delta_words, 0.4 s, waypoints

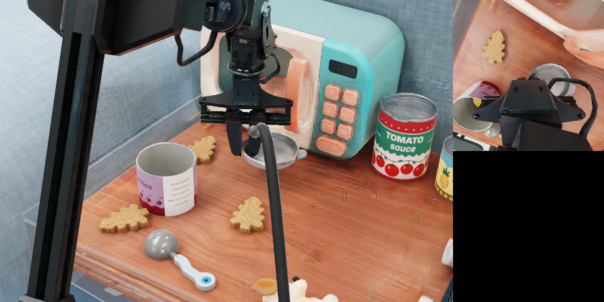R 21 445 663, 0 100 1, 100 0 -5, 8. Camera 495, 0 57 82, 100 0 0

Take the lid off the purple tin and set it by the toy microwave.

R right 2 down 23 near 1 tipnear 1 cw 1 close 8
